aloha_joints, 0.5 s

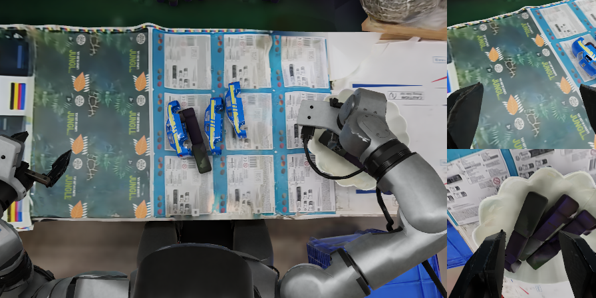R joints -93 -77 98 -3 29 43 62, 264 -261 127, -6 -7 -100, 97 -26 -4, 44. L joints 2 51 53 -40 -8 82 -74, 228 279 198, 73 -33 -60, -37 -93 6, 80. Camera 143 3 872, 12 -5 -99, 0 -100 5
[0.035, 0.892, 0.917, -0.693, -0.143, 1.438, -1.293, 1.00, -1.624, -1.339, 1.707, -0.059, 0.504, 0.754, 1.088, 0.55]

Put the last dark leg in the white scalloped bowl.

[0.035, 0.892, 0.917, -0.693, -0.143, 1.438, -1.293, 1.00, -1.735, -0.960, 1.829, -0.266, 0.145, 0.537, 0.997, 0.56]
